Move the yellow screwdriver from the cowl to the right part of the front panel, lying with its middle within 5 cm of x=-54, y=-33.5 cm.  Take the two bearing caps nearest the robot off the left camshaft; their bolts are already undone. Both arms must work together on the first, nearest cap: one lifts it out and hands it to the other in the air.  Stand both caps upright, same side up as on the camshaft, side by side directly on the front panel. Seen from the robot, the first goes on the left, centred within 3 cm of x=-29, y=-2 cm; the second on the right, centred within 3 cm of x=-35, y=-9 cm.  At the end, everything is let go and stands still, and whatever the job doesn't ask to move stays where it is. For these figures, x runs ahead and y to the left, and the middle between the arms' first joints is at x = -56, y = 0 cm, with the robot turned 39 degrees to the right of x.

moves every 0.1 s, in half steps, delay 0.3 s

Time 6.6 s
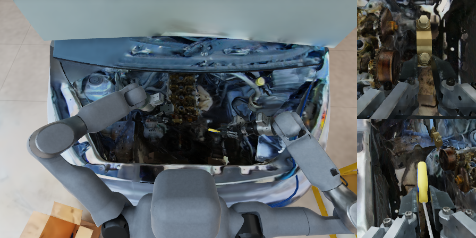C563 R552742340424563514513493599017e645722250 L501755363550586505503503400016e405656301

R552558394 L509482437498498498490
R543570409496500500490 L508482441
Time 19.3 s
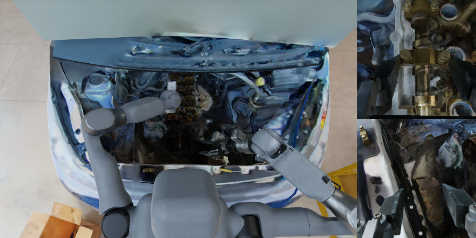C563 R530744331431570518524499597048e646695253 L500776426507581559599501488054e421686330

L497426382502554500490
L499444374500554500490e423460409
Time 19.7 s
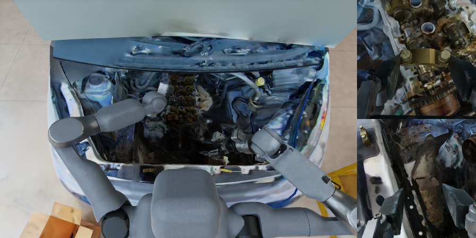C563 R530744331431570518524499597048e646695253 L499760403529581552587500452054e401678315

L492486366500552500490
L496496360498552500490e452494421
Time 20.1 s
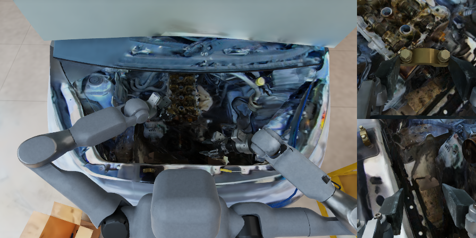C563 R530744331431570518524499597048e646695253 L499753375547581536562500421054e387675298

L494500364500550500490
L498500364500550500490e478496439
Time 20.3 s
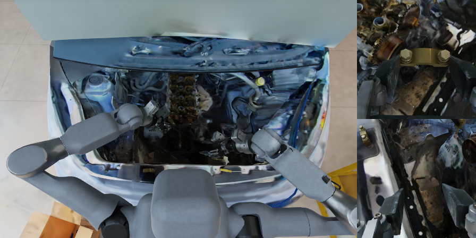C563 R530744331431570518524499597048e646695253 L498753361553581527546500411054e383675290

L498498368500550500490e486486443
L492500366500550500490
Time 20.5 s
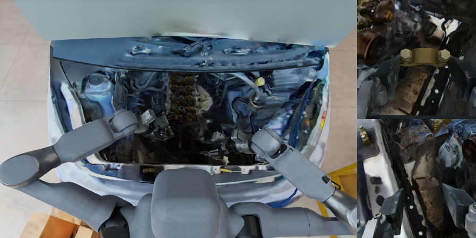C563 R530744331431570518524499597048e646695253 L497753343558580514524500403054e379676282

L494500366500550500490
L498520384500542500490e490504473
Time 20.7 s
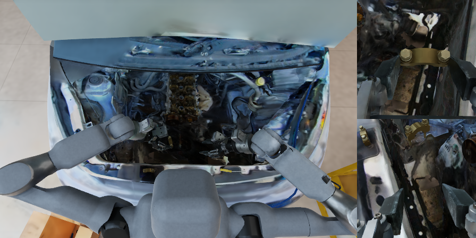C563 R530744331431570518524499597048e646695253 L497753332559581506510500401054e377676278

L499538404502536500490e497500486
L496556444500520500490
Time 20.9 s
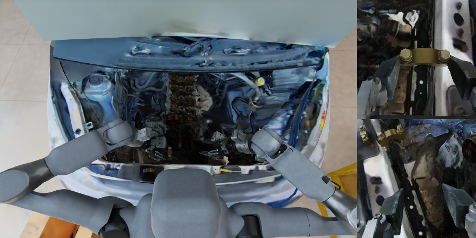C563 R530744331431570518524499597048e646695253 L496753318559580495492499400054e376677275

L498564478498506500490
L500550494
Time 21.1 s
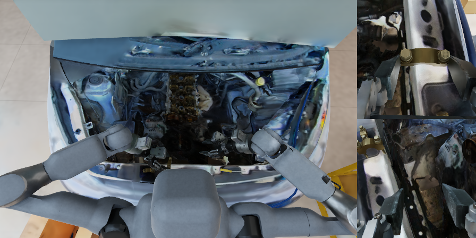C563 R530744331431570518524499597048e646695253 L495756309558581488480500402054e375677273

L499532492
L500514496500500500519
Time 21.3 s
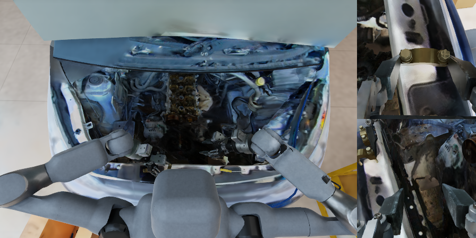C563 R530744331431570518524499597048e646695253 L495763306558581487477500403054e375678275

L500506498500500500519
L502502500500500500517
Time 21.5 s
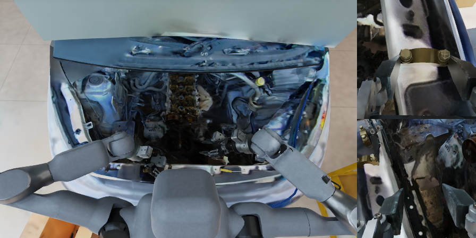C563 R530744331431570518524499597048e646695253 L495766306558581486477500403054e375678276

L500502500500500500507
hold
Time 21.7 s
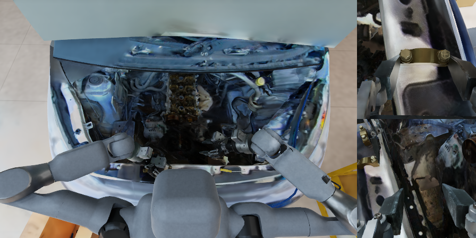C563 R530744331431570518524499597048e646695253 L495766306558581486477500403065e375678276

hold
hold
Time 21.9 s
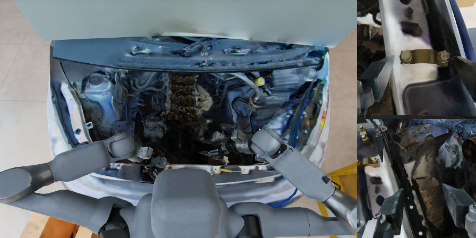C563 R530744331431570518524499597048e646695253 L495766306558581486477499403072e375679276

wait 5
L498482500
L494464500
L485434509
L477416514
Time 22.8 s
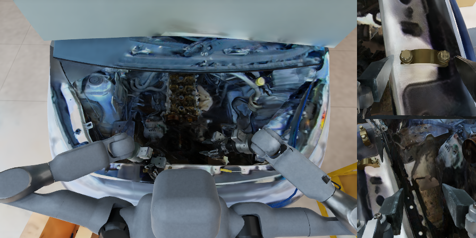C563 R530744331431570518524499597048e646695253 L494764305557580485477499403072e375679275

L471412520
L467418518
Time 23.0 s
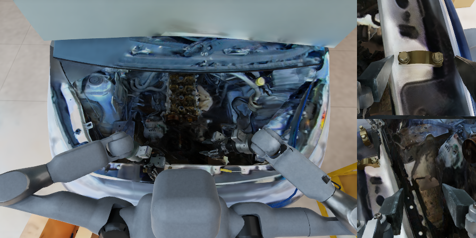C563 R530744331431570518524499597048e646695253 L493760305557580484477498403072e374679272

L475438516
L483454515e500492476
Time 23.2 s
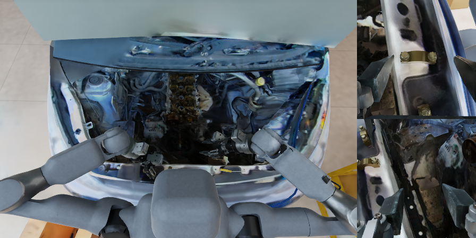C563 R530744331431570518524499597048e646695253 L490751306557581485476498403072e373680268

L491476509e503488486
L496492506
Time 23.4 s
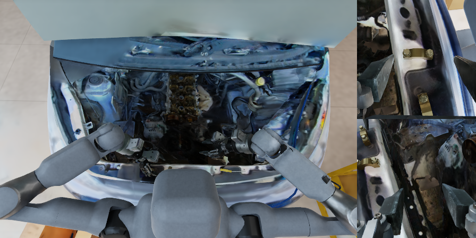C563 R530744331431570518524499597048e646695253 L487745307557581485477499403072e372681265

hold
hold
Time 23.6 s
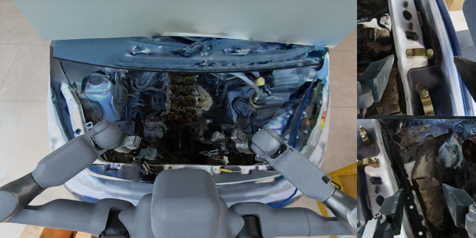C563 R530744331431570518524499597048e646695253 L486742308558580486477500403072e372680263

hold
hold
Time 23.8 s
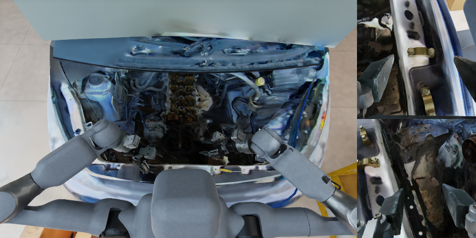C563 R530744331431570518524499597048e646695253 L486742308558580486477499403072e372680263

hold
hold
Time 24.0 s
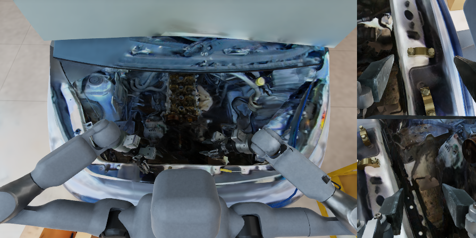C563 R530744331431570518524499597048e646695253 L486742308558580486477499403072e372680263

hold
hold
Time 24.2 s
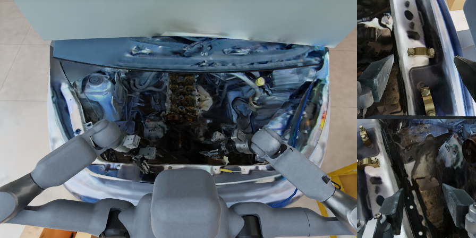C563 R530744331431570518524499597048e646695253 L486742308558581486477500403072e372680263

hold
hold
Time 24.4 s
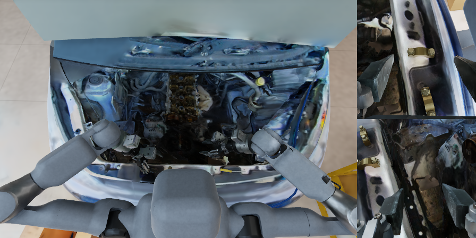C563 R530744331431570518524499597048e646695253 L486742308558581486477500403072e372680263

hold
hold
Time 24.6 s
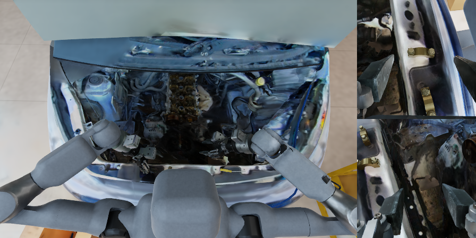C563 R530744331431570518524499597048e646695253 L486742308558581486477500403072e372680263

hold
hold
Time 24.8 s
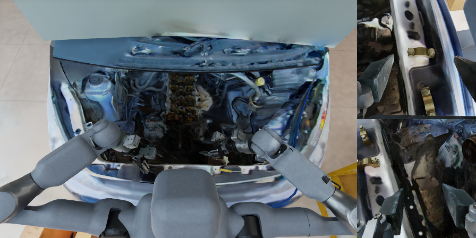C563 R530744331431570518524499597048e646695253 L486742308558581486477500403072e372680263

done
